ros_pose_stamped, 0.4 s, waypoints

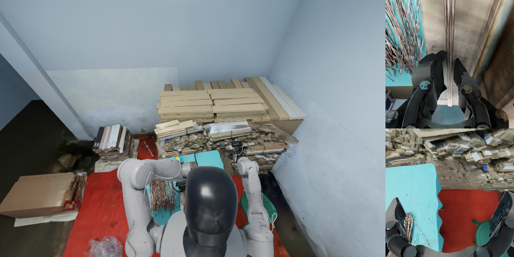R 557 -251 184, 81 12 -57, 13 -99 -2, 121. L 316 108 96, 0 0 -100, 25 -97 0, 8. Camera -71 46 1128, 67 1 -74, 4 -100 2
right_pose: {position: {x: 0.5575, y: -0.2511, z: 0.1843}, orientation: {x: -0.885, y: -0.056, z: -0.461, w: 0.038}}
right_gripper: {position: 0.1206}
left_pose: {position: {x: 0.3157, y: 0.1078, z: 0.0956}, orientation: {x: 0.992, y: 0.126, z: 0.000, w: 0.002}}
left_gripper: {position: 0.0084}

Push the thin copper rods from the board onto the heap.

left_pose: {position: {x: 0.3145, y: 0.1104, z: 0.1158}, orientation: {x: 0.992, y: 0.126, z: 0.001, w: 0.003}}
left_gripper: {position: 0.0000}
